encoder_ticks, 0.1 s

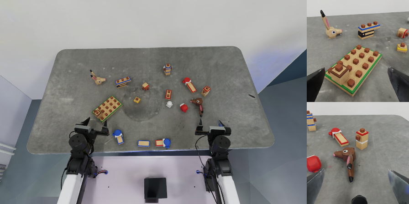R joints 3 1 0 -13 5 2, 237 -304 109, 96 -4 -29, -4 -100 -1, 88. L joints -4 5 0 -10 4 2, 240 278 110, 95 -12 -29, -13 -99 1, 88. Camera -90 -9 918, 48 0 -88, 0 -100 0
2081,2065,2048,1901,2104,2068,88,2007,2101,2048,1932,2092,2074,88

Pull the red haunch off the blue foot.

2104,2144,2050,1975,2111,2069,88,2019,2222,2073,2001,2122,2100,88
